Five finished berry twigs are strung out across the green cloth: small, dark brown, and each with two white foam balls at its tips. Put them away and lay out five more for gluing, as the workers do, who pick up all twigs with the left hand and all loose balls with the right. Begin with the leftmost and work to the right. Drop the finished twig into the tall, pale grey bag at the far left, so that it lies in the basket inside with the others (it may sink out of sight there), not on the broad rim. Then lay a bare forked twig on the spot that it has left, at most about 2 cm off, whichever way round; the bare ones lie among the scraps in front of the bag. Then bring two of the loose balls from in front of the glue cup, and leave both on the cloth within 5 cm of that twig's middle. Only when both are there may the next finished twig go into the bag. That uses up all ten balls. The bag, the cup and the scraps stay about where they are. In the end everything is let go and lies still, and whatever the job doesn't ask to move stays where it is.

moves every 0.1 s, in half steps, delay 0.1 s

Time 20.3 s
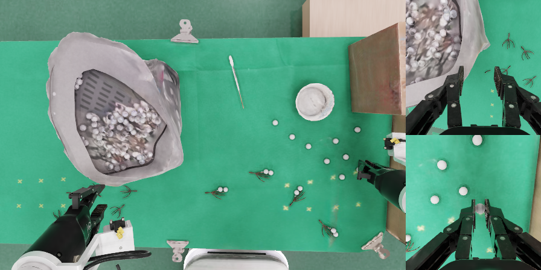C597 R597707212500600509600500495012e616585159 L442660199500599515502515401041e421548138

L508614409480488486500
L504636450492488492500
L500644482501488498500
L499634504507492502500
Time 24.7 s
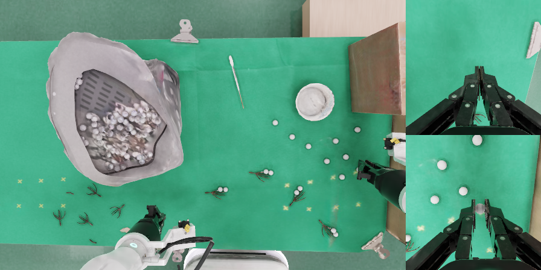C597 R597707212500600509600500495012e616585159 L468704174503600491502491400001e435569153

L580540447491518504500
L559548463496514501500
L528546481500508500500
L516538490
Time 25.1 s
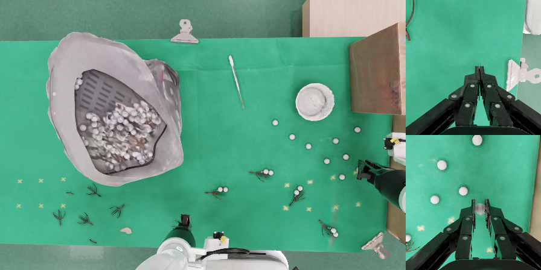C597 R597707212500600509600500495012e616585159 L483711164500599485491485401001e447575160

L504528499
L504520499
L500514500500502502525
L502510500500502500525
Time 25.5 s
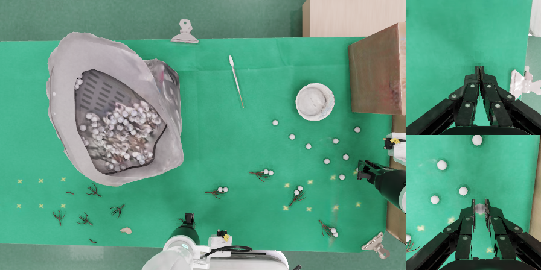C597 R597707212500600509600500495012e616585159 L484716164500599486491486401003e449578160

L502504500500502500520
L500502500500500500506
hold
hold
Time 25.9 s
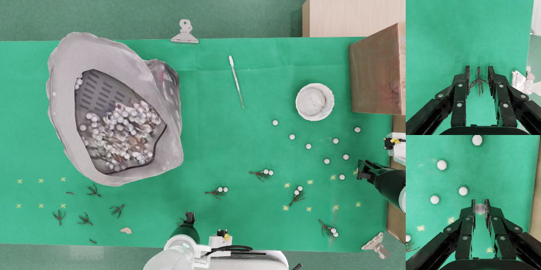C597 R597707212500600509600500495012e616585159 L484717164499599486490486402025e449579160

hold
L504486501
L505470505
L520456524504500499507
L533450543506500500507
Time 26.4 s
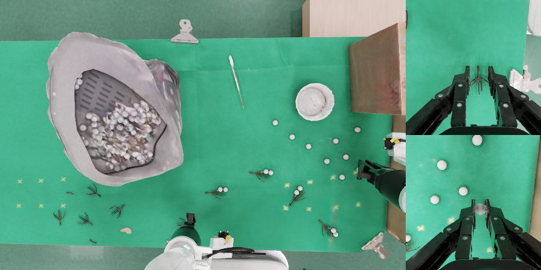C597 R597707212500600509600500495012e616585159 L485713165499599486491486401026e450577161

L561456569512502499514
L578468588516502498511
L575484586516502500508
L567496578515500500500
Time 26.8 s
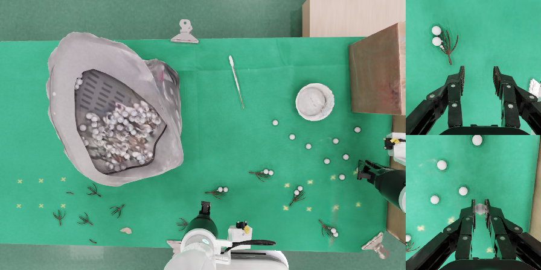C597 R597707212500600509600500495012e616585159 L497706179500600494491494401040e458572165

L549504556508502500500
L534508539
L518506516
L509502502
